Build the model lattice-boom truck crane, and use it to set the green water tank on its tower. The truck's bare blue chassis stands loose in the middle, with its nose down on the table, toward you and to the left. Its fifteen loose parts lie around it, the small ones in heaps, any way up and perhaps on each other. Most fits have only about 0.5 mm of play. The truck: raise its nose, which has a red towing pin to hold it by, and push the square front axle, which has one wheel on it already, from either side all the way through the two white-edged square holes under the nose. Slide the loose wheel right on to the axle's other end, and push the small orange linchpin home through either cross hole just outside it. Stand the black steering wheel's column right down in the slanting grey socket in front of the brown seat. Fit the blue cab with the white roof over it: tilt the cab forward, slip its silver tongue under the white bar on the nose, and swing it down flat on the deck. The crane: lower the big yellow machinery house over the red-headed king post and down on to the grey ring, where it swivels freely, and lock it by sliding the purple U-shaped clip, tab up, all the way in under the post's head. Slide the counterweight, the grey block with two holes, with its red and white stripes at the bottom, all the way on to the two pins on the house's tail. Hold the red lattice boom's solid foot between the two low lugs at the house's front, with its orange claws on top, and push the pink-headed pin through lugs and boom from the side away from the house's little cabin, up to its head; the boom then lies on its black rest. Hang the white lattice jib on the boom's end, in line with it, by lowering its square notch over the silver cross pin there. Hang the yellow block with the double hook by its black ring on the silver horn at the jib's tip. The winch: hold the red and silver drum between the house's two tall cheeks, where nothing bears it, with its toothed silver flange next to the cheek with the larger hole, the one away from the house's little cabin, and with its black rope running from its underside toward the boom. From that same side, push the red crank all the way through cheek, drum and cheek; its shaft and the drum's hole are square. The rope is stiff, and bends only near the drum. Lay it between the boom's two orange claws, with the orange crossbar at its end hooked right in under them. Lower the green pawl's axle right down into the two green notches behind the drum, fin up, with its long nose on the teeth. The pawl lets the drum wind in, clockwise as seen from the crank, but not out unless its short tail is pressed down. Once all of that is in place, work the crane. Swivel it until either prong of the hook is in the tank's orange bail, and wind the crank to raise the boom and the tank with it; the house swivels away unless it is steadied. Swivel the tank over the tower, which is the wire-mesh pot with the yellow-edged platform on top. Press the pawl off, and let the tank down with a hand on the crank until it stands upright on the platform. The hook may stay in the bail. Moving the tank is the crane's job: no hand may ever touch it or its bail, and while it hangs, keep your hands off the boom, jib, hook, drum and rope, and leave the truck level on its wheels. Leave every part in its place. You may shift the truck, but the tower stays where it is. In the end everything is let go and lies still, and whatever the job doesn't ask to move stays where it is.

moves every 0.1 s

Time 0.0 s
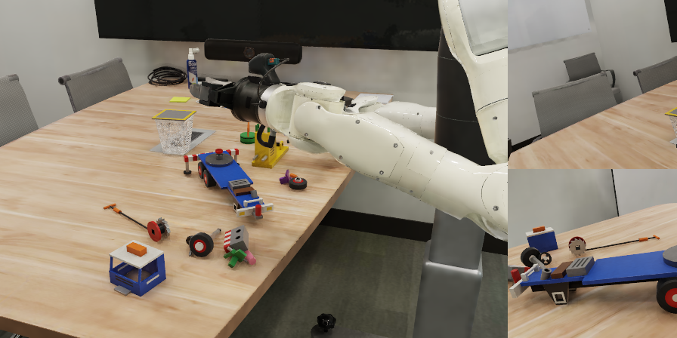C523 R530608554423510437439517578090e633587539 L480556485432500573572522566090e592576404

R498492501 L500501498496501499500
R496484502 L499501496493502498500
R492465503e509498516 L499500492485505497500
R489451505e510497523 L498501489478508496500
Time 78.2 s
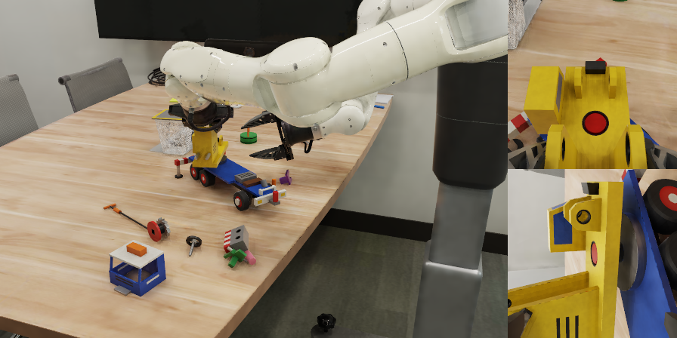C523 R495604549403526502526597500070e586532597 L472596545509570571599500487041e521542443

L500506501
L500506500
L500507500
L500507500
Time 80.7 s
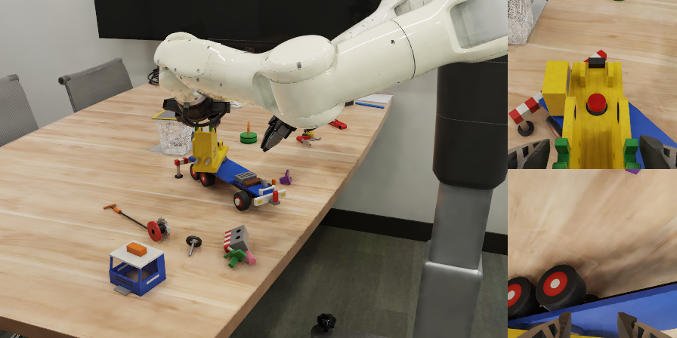C523 R505609552441579486517495402021e603530605 L471590536509570571599500487049e521540435

R504501504483519485500
R504501503484520485500
R503500502485520486500
R504501503487520485500
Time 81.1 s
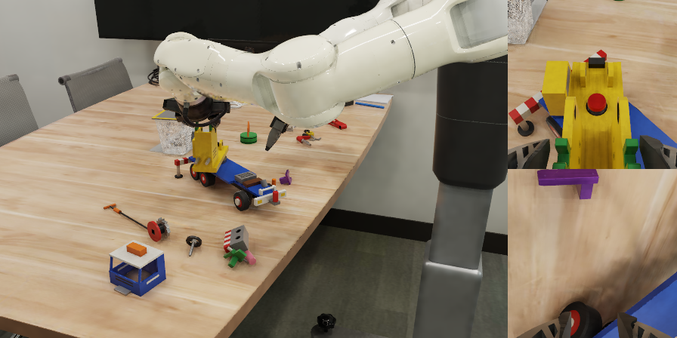C523 R508610553456588482483472405021e601530604 L471590536509570571599500487049e521540435

R504501503488521484500
R504500502488521484500e491508495
R503500503489522484500e491509495
R504501502491523483500
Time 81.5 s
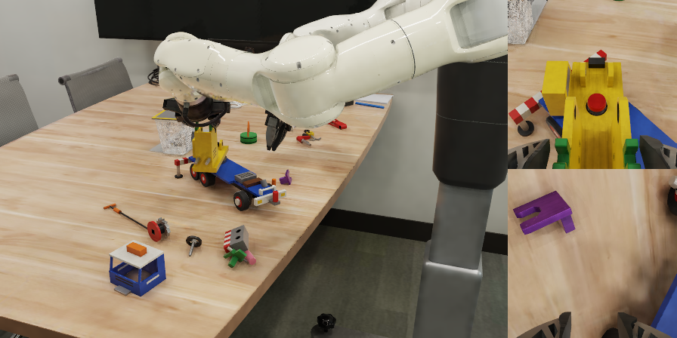C523 R511611554474594479447467422021e597532602 L471590536509570571599500487049e521540435

R504501501492522483500
R503501502493522483500
R504501504495523483500
R504500503496523483500
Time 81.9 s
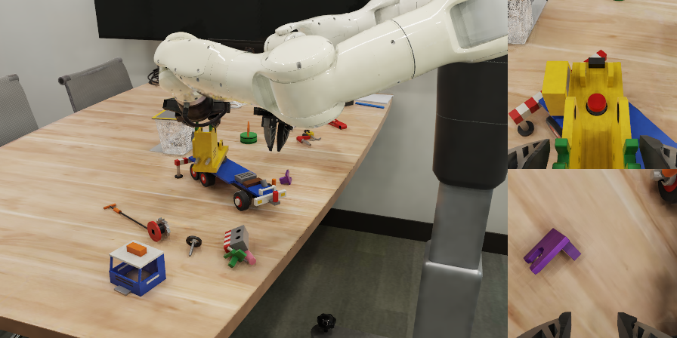C523 R513612555489597476420477444021e591533600 L471590536509570571599500487049e521540435

R504501502497523483500
R503501502498523482500
R504501502499523482500
R504501503500522482500
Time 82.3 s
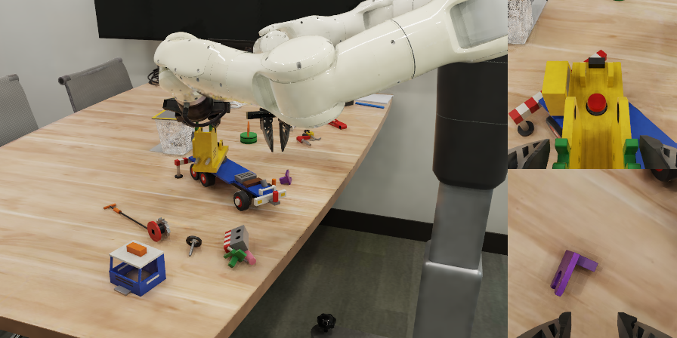C523 R516613556510596474402504480021e583534594 L471590536509570571599500487049e521540435

R504501502501522482500
R503501502501520484500
R503501502501517486500e484492490
R503502503501513489500e487489492
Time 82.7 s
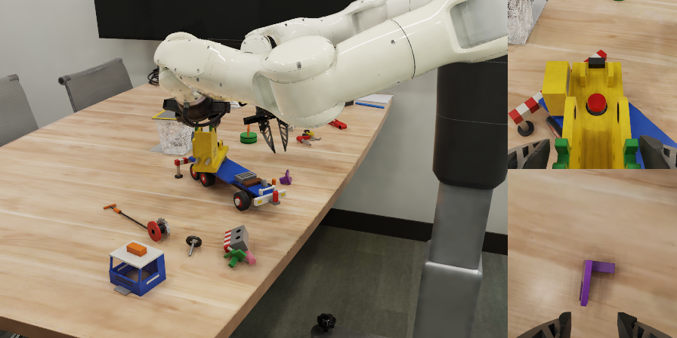C523 R518613556524592470404527507021e577534590 L471590536509570571599500487049e521540435

R502501504502510492500
R502501503501507494500
R500501501500504496500
Re496493498
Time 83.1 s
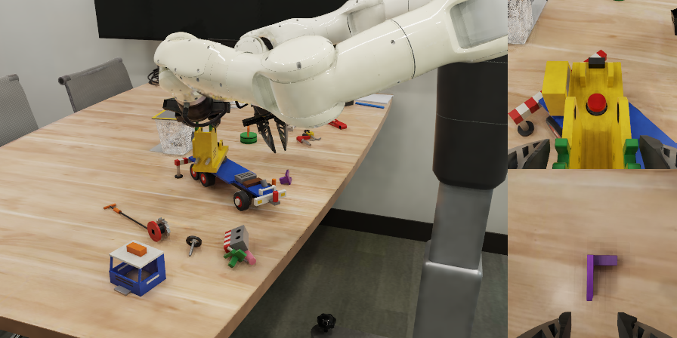C523 R518613557528591469407534515021e574533587 L471590536509570571599500487049e521540435

Re498493501
R500500502
hold
hold
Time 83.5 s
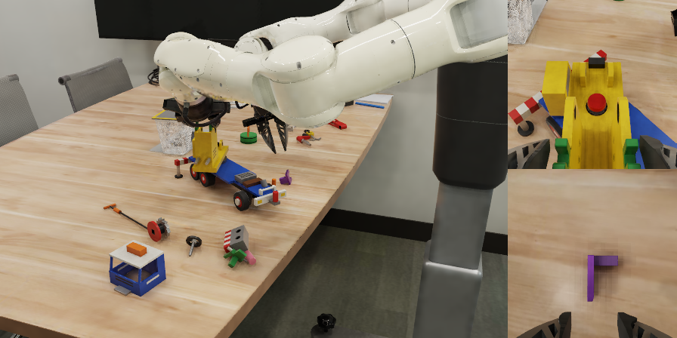C523 R518613557529591469407535515021e573531587 L471590536509570571599500487049e521540435

hold
hold
R504511497
R507520494
R509522493500501500500
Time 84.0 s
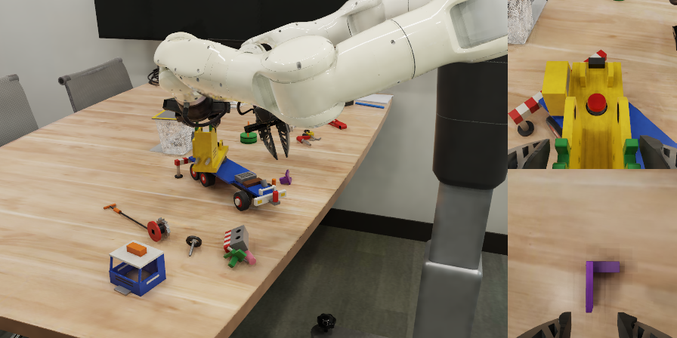C523 R520618555528591468407534516021e574533587 L471590536509570571599500487049e521540435

R506517495
R505513496e498498499
R504511497e497495498
R503507499
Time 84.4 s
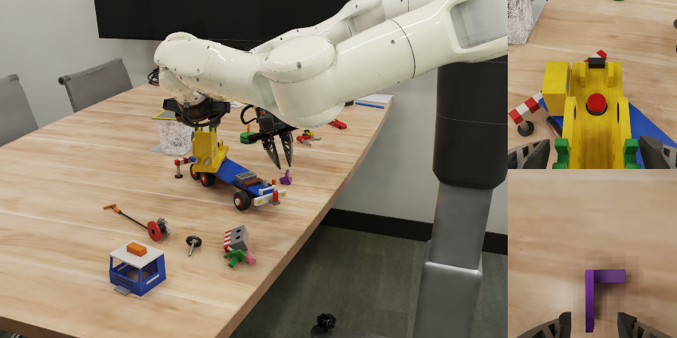C523 R522623554527591468407534517021e574533587 L471590536509570571599500487049e521540435

R502505498
R502505496
R502506496
R502506497
